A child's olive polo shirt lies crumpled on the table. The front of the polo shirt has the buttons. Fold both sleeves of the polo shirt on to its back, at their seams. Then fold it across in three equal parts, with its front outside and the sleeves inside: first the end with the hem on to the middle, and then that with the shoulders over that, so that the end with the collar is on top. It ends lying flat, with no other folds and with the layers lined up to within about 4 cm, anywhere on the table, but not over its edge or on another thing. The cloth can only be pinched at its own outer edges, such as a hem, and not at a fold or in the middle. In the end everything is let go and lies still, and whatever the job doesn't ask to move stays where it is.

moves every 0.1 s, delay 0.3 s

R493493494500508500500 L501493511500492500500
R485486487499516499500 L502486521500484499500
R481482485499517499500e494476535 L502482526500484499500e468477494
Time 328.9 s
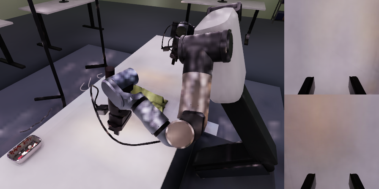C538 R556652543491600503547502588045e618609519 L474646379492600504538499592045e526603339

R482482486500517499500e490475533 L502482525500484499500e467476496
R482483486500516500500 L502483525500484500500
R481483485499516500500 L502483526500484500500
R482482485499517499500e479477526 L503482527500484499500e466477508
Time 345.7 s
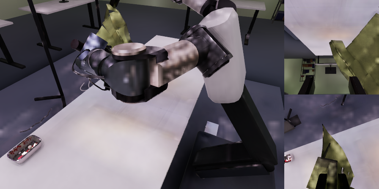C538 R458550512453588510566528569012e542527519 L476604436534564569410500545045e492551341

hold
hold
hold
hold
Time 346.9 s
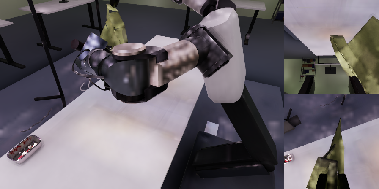C538 R458550512453588510566528569012e542527519 L476604436534564569410500545045e492551341

hold
hold
hold
hold
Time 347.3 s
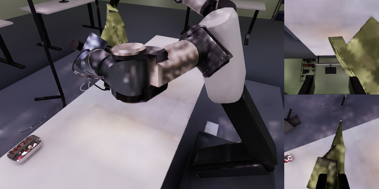C538 R458550512453588510566528569012e542527519 L476604436534564569410500545045e492551341

hold
hold
hold
hold
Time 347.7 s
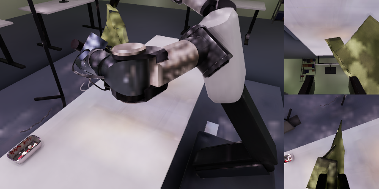C538 R458550512453588510566528569012e542527519 L476604436534564569410500545045e492551341

hold
hold
hold
hold
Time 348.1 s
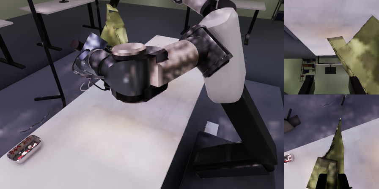C538 R458550512453588510566528569012e542527519 L476604436534564569410500545045e492551341

hold
hold
hold
hold
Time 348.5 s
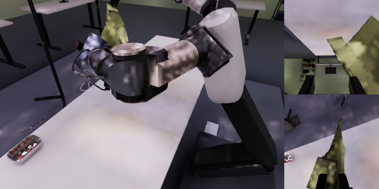C538 R458550512453588510566528569012e542527519 L476604436534564569410500545045e492551341

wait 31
R501501500500503500500e499500499
R502502502499509499500e497499495
R504503504499517497500e495498490
R507503507499524497500e493496486
R509502507500528498500e493496485
R510501508501530499500e493496484
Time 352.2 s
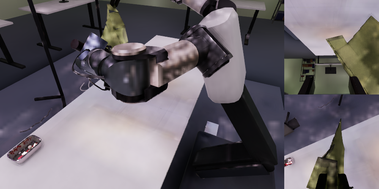C538 R458551513455588514573528562012e541527518 L476604436534564569410500545045e492551341

R510499506502529500500e493496483
R510498506502527502500e494497485
R508497504502521502500e496498489
R505498503502512501500e497498492
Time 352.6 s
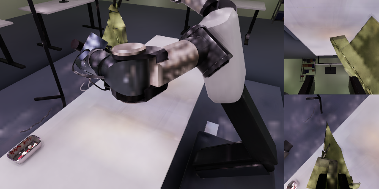C538 R462551516466589530593526526012e538525512 L476604436534564569410500545045e492551341

R502499501501505500500e499499497
hold
hold
hold
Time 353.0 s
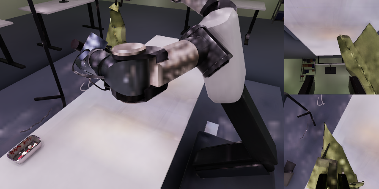C538 R465551517473588540596528503012e537524508 L476604436534564569410500545045e492551341

hold
hold
hold
hold
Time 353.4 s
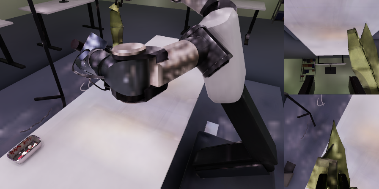C538 R465551518473588540596528503012e537524508 L476604436534564569410500545045e492551341

hold
hold
hold
hold
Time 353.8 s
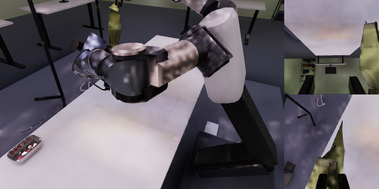C538 R465551518473588540596528503012e537524508 L476604436534564569410500545045e492551341

hold
hold
hold
hold
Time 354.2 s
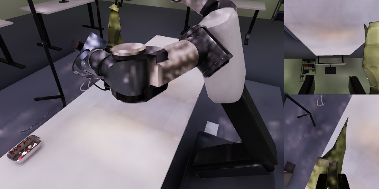C538 R465551518473588540596528503012e537524508 L476604436534564569410500545045e492551341

hold
hold
hold
hold
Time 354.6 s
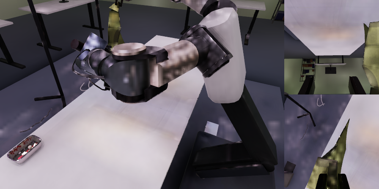C538 R465551518473588540596528503012e537524508 L476604436534564569410500545045e492551341

hold
hold
hold
hold
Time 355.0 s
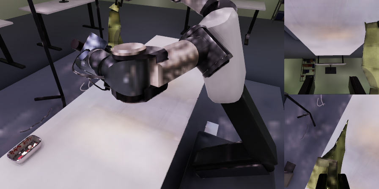C538 R465551518473588540596528503012e537524508 L476604436534564569410500545045e492551341

hold
hold
hold
hold
